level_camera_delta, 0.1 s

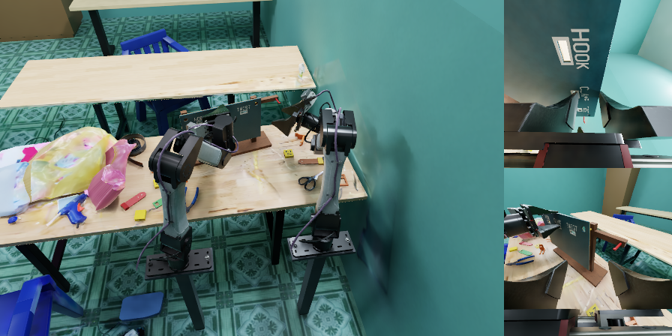R 107 769 1020, -88 -18 45, 45 0 89, 87. L -114 739 1001, -34 0 94, -1 -100 0, 43. Camera 974, 0 72 70, 100 0 0

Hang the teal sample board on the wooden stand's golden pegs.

R500500500500500500500 L499502500499500501487
